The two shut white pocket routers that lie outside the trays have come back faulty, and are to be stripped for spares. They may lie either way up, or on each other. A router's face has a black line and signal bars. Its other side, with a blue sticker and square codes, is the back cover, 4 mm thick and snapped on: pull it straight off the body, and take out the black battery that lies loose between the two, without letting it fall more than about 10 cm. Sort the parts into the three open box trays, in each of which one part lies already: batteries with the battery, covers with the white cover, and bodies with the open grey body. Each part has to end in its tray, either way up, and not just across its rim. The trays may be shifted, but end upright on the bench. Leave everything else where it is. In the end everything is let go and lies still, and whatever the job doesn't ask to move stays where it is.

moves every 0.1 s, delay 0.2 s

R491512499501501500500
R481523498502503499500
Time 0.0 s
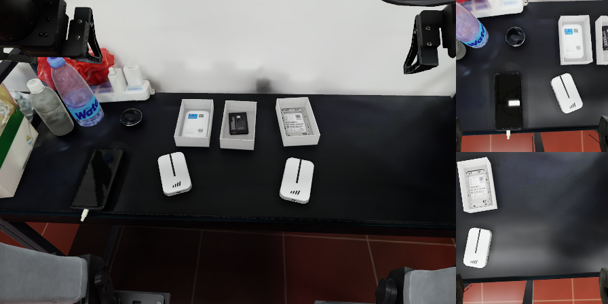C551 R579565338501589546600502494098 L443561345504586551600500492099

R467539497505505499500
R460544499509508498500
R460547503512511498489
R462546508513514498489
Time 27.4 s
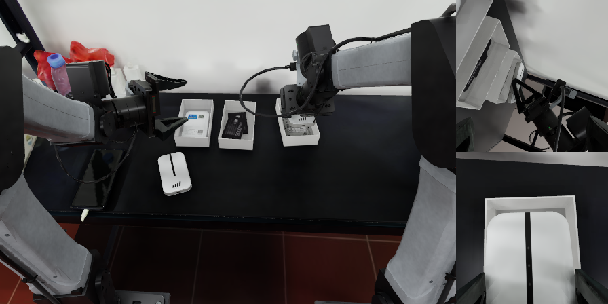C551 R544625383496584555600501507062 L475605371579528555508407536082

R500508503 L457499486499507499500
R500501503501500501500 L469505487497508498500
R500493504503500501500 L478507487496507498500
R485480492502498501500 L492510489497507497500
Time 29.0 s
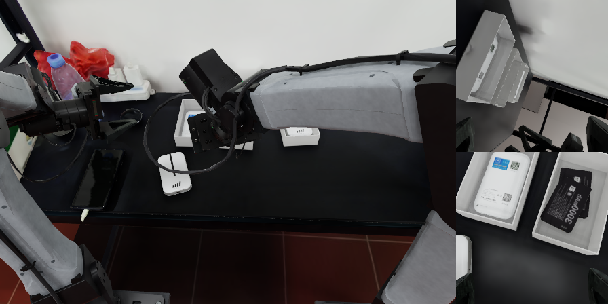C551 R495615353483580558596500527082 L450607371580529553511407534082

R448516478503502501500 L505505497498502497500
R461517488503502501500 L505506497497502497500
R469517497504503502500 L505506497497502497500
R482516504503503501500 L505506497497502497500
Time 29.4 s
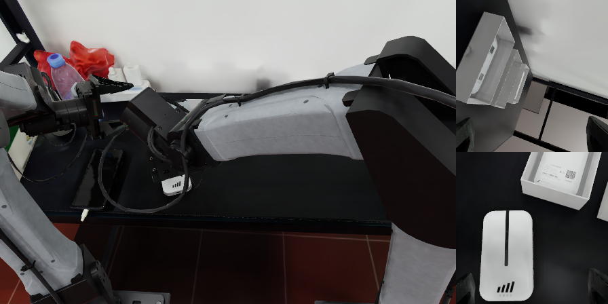C551 R477620342481579558595500531082 L450607371580528553511406533082

R488514508503503501500 L505505497497502497500
R490510508503502502500 L505505497497502497500
R491508508502502502500 L505505497497502497500
R493508507 L505505497497502497500
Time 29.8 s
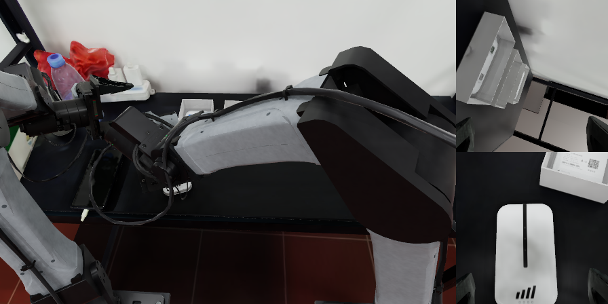C551 R473625341482579559595499530082 L450608371580528553511406534082

R495511506 L505505497497502497500
R496511506 L505504497498501498500
R496510506 L504501498
R496510505 L503500499
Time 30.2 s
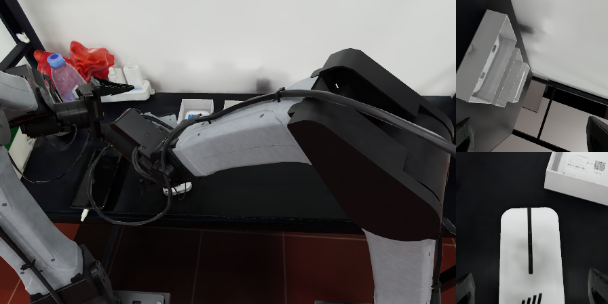C551 R471626342481578560595501530082 L450609371581528552510407535082

R497510505 L502499499
R497509504 L502499499
R497508504
R498507503 L501498500
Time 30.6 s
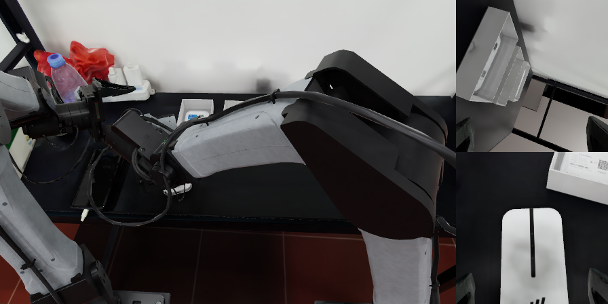C551 R471627343480578560595501530082 L450609370581528552510407536082

R498507503 L501498500
R498507503 L501498500
R498507503 L501498500
R498507503 L501498500
R498506503 L501498500
R498501503 L501498500
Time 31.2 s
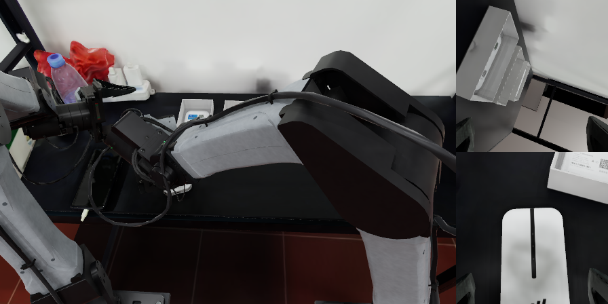C551 R471628343481578560595501530082 L451609370581528551510407536082

R498497503 L501498500
R498496503
R498496503
R498496502
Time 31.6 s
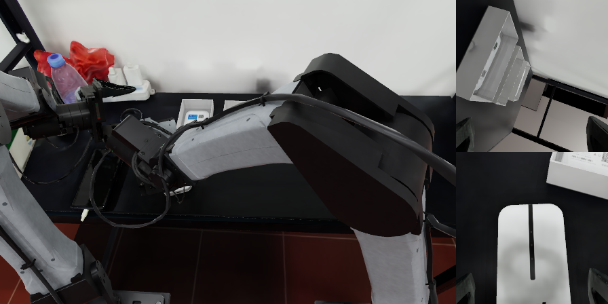C551 R471630343482578559596500529082 L451609370581528551510407536082

R498496502
R498496502
R498496502
R499497502
R499498502
hold
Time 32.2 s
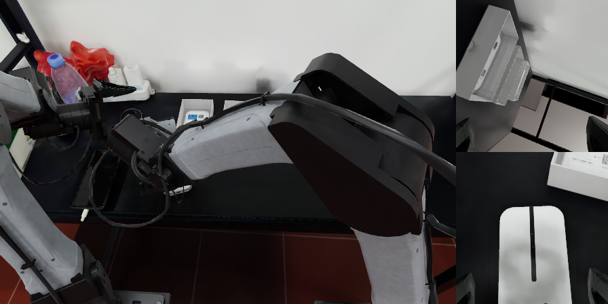C551 R470630343481578560596500529082 L451609370581528551509407536082

hold
R499504504501500500494
R499509507501500500494
R499513509
R500515510502499499500
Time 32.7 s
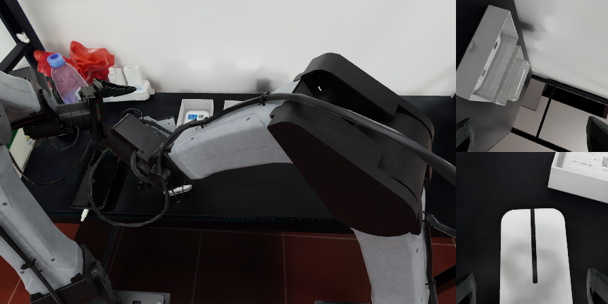C551 R470630344481578560596501529079 L451609370581528551509407536082

R500513509
R500512507
R501511504
R503511501
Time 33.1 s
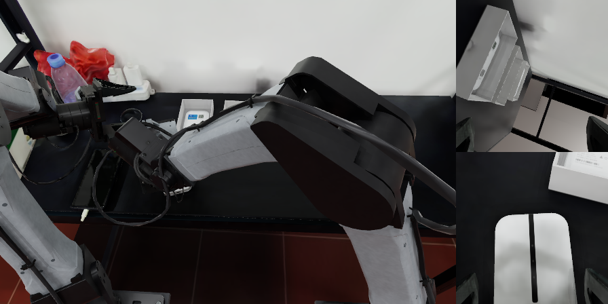C551 R469634346481577561596501528077 L451609370581528552509407536082

R504510499
R505509499
R506509498499499497500
R507509497499499497500
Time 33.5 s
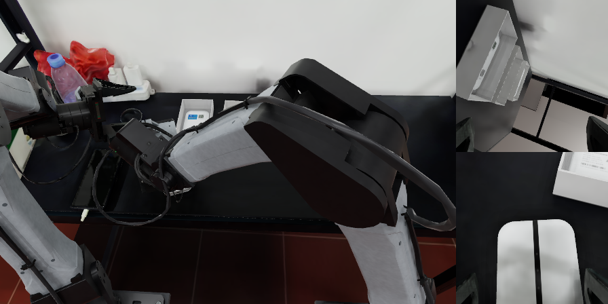C551 R468634347480576562596502528077 L451609370581528552509407536082

R507509497499499497500
R507509497499499497500
R507509497499499497500
R507509497499499497500
R506508498499499497500
R504505499
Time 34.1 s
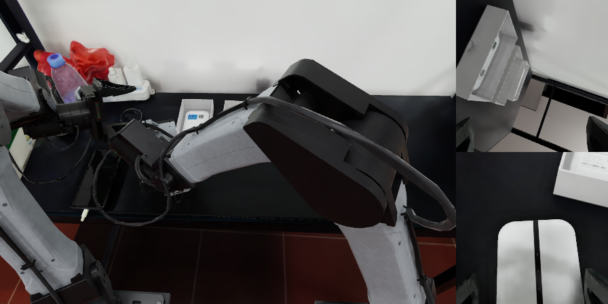C551 R469635347480576562596502529077 L451609370581528552509407536082

R502502500
hold
hold
hold
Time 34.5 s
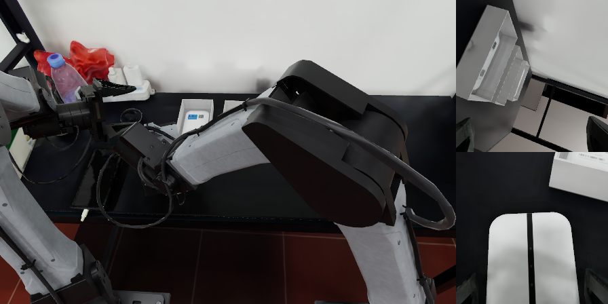C551 R470636347481576562596500529077 L451609370581528552509407536082

R501501500500500499460
R501501500500500499460
R501501499500500499460
R500501499500500499460
R500501499500500500460
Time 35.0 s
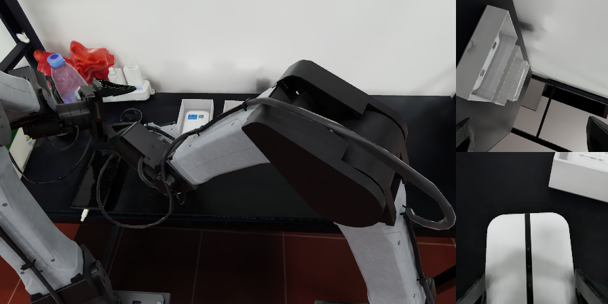C551 R470636347481576562596500529062 L451609370581528552509407536082

hold
R500498500
R499494500500500501490
R499486500
R498477500501499502490
R502458502498506512490
R505438505495512523490
R512423511493517533490
R517419515492520539490
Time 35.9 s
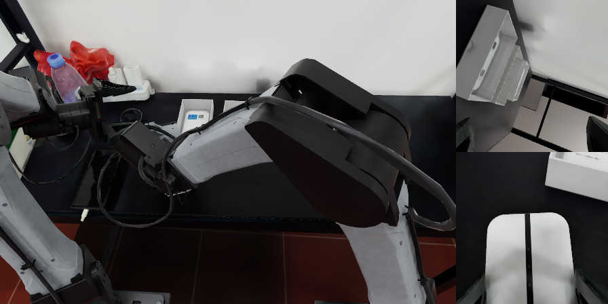C551 R471634347481577561596502527062 L451609370581528552509407536082

R526431516490519541490
R530443516489518541490
R533453517489516542490
R531453520491515544490
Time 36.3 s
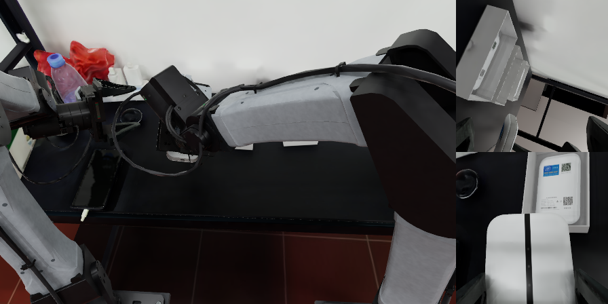C551 R480614354470573562594534505062 L451609370581528552509407536082

R530453523494513547490 L510491501
R530452526496512548490 L520481501
R530455528498510549490 L543478503
R529456529500508550490 L557479508
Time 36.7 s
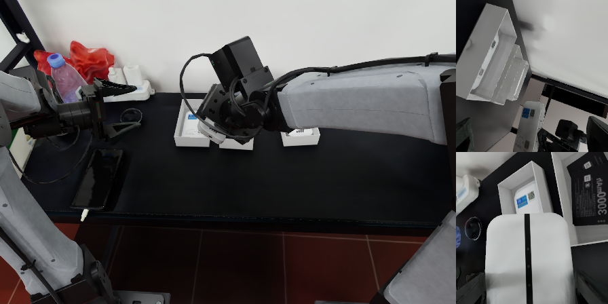C551 R498609362460568561575563479062 L453608370582527551509407536082

R528462529503505551490 L565489512499497501500
R527465529505504551490 L564494519499494501500
R518474526508500548490 L561499524500491501500
R511485522509497545490 L560501526502489501500
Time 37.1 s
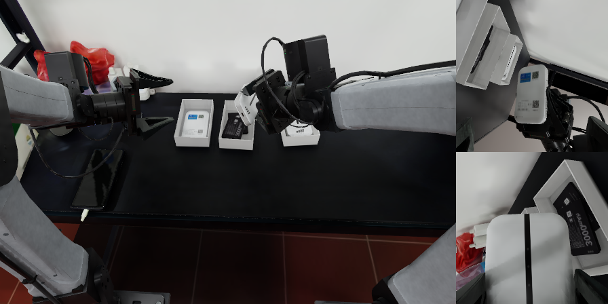C551 R516608372448554567538584462062 L475603367586528543512407536082

R499482516512494537490 L554506527503488501500
R491471514515493531490 L547514527502487500500
R483461511518492522490 L531520526501487500500
R483461508517493515490 L520521524501488500500
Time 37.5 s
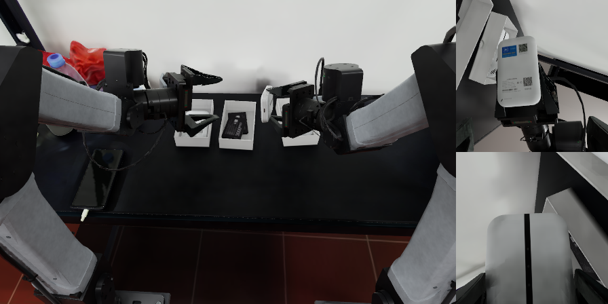C551 R525616379439535571501590457062 L499603369586529542514407535082

R484470504514494509490 L510515522502489500500
R487477502511495506490 L506510521503490500500
R487483500509495505490 L503506519503492500500
R487487499507495504490 L504505517503493500500
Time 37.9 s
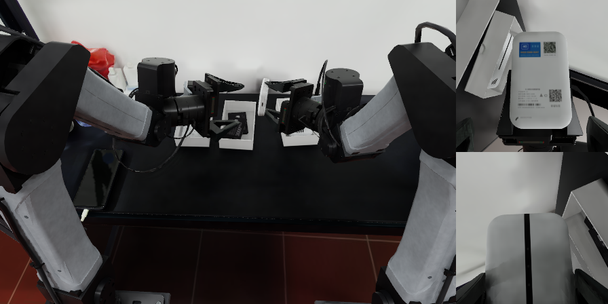C551 R523613381434521572490593464062 L508610371584530545512408538082

R487491496505494503490 L503504516503494501500
R487494494504495503490 L503503516503494501500
R487496493503495502490 L502501516503494500500
R488497492502495502490 L502500516504494500500
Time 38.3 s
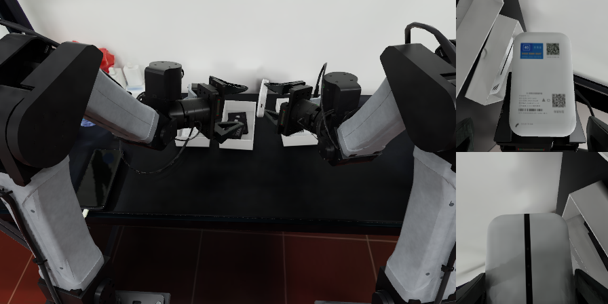C551 R523615382434520573489593464062 L510612372583530546512408538082

R489493494503495502490 L501500516503495500500
R490489496504495502490 L501500516503495500500
R490487497504495503490 L500500516503495500500
R490487498504495503490 L499500515503495500500
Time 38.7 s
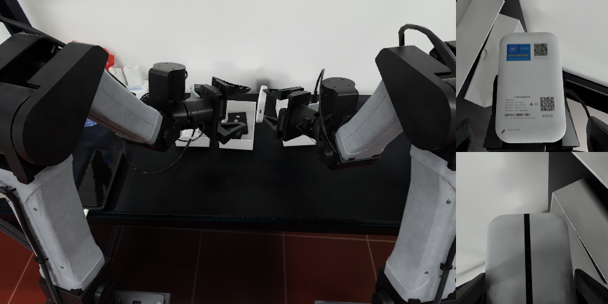C551 R522618380434522572490592462062 L511613372583530546512408538082

R490487498504495503490 L498500514503495500500
R490487498505495502490 L498499514503495500500
R490486498505495502490 L498499514503495500500
R490486498505495502490 L498500514503495500500
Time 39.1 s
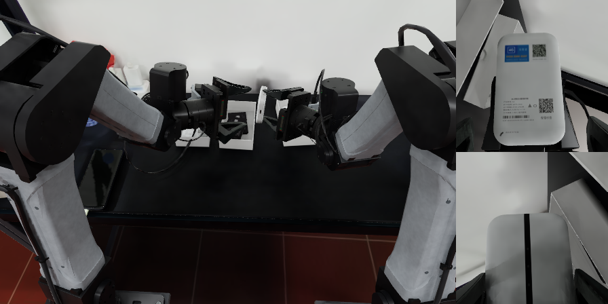C551 R522618380434522572490592462062 L511613373583530546512408538082

R490486498505495502490 L498499514503495500500
R490485498505495502490 L498500514503495500500
R490486498505495502490 L498500514502495500500
R490486498505496502490 L498500514502495500500
R491486498505496502490 L498500514502495500500
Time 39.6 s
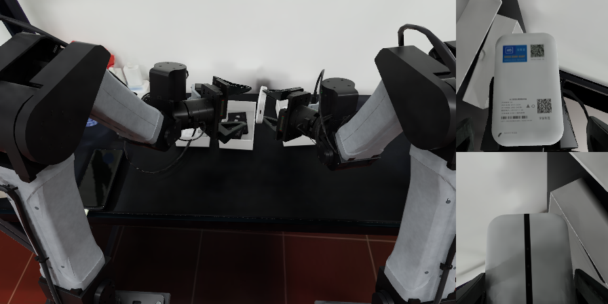C551 R522618380433522571490592462062 L511613373583530547512408537082

R491486498505496502490 L498500514503495500500
R492486499505496502490 L498500514503495500500
R492486499505496502490 L498500511502496500500
R492486499505496502490 L498499510502496500500
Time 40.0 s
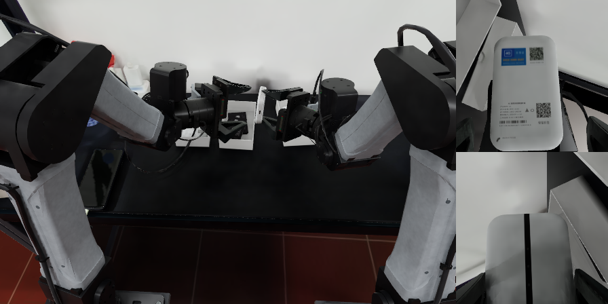C551 R521618380433522571490592462062 L511613374583530547512408537082

R492486499505496502490 L498498509502496500500
R492486499505497502490 L499498509502496500500
R493487499504497502490 L499498509502497500500
R495490500503498502490 L499498509502497500500
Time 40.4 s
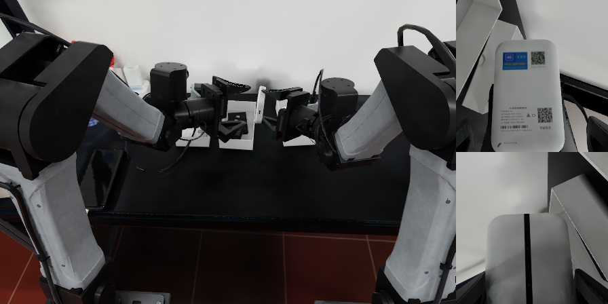C551 R521617380432521570490592462062 L511613374582530548511408538082

R497491500503499501490 L499498509502497500500
R498492501 L499498508502497500500
R498492501 L498499508502497500500
R498493501 L498499508502497500500
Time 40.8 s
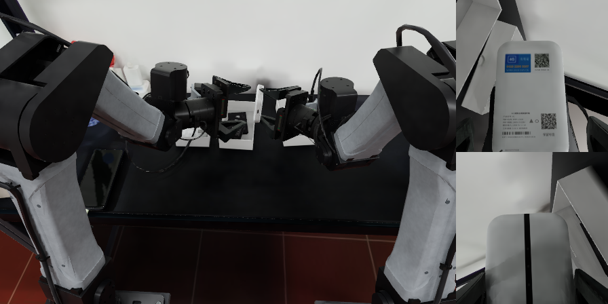C551 R520616380431520570490593463062 L511613374582530548511408538082

R498493501 L499499508502497500500
R498493501 L499499508502497500500
R498493501 L499499508502497500500
R498493501 L498499508502497500500
R498493501 L499499508502497500500
R498494500 L499499507502498500500
R498494501 L499499507
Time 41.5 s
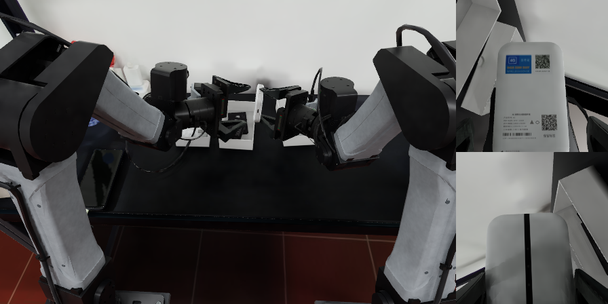C551 R520616380431520570490593464062 L511613375582530549511408537082

R499494501 L499499506
R499495501 L499499506
R500495501 L499499506
R500495501 L499499506
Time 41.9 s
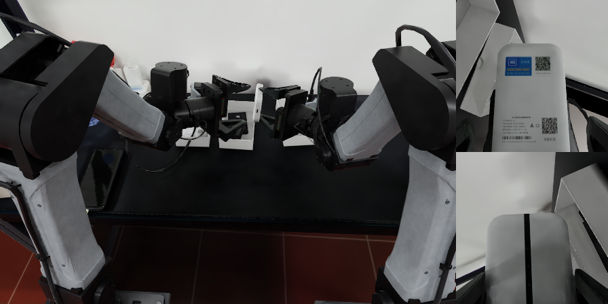C551 R520616379431519570490593464062 L511613375582529549511408537082

R500495501 L499500506
R500495501 L499500506
R500495501 L499500505
R500495501 L499499505
R500495501 L499499506
R500496501 L499499506
R500496501 L503500508
R500496501 L508501511
R500496501 L510502512
R500496501 L510501512
R500496501 L507500510
R500496501 L505500508
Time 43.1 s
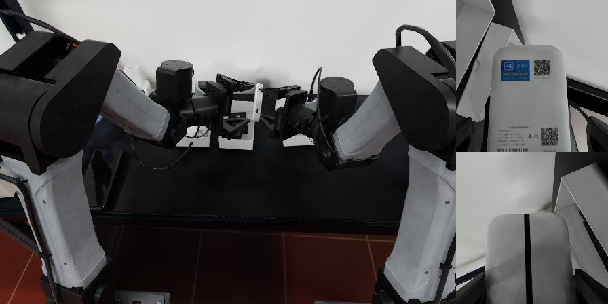C551 R519616379431519570490593464062 L514613376582529549511408537082

R500496501 L502501506
R500498501 L500502506
L499501506
L499501506
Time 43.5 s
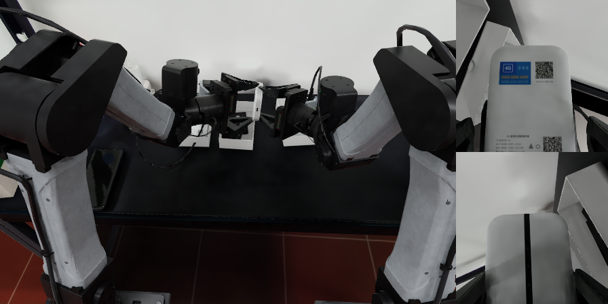C551 R519615380431518570489593465062 L516613377582529549511408536082

L499500506
L499500506
L499500506
L499500506
L499500505
L499500505
L499499503
L499499503
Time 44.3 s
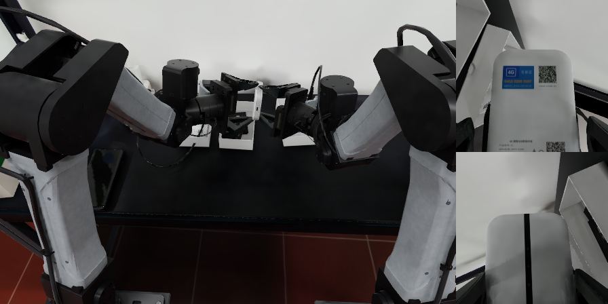C551 R519614380431518570489593466062 L516613378582529550511407536082

L500499502
L500499502
L499500502
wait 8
L500499500500501500460
L500499499500501500460
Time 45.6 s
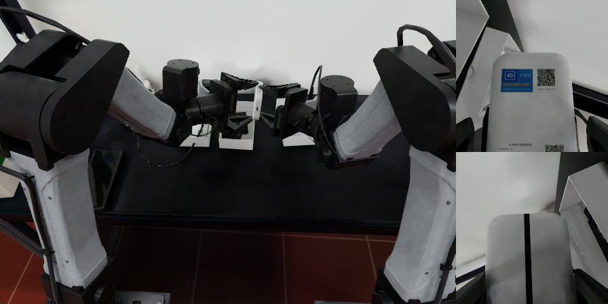C551 R519614380431518570489593466062 L516613378581529550511407536082

L501500498499501500460
L501500498499501500460
L501500498499501500460
L500500498499501500460
